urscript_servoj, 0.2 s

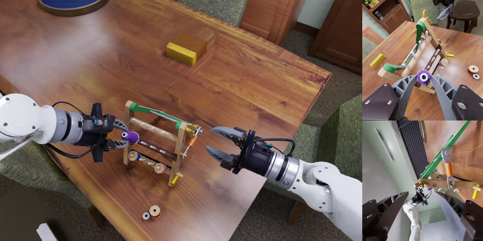R joints -21 -39 -13 -86 163 43 24, 449 35 224, 16 99 1, -28 6 -96, 57. L joints 19 15 -12 -124 -40 19 -41, 397 269 214, 51 -45 -74, -85 -38 -36, 28. Camera 84 6 804, 56 18 -81, 30 -95 0
servoj([-0.3670, -0.6864, -0.2255, -1.5092, 2.8395, 0.7564, 0.4272]) # right
rq_move(80) # right
servoj([0.3329, 0.2647, -0.2059, -2.1576, -0.7015, 0.3240, -0.7109]) # left
rq_move(169) # left

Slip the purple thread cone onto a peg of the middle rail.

rq_move(77) # right
servoj([0.3365, 0.2583, -0.2011, -2.1526, -0.6980, 0.3205, -0.7054]) # left
rq_move(255) # left
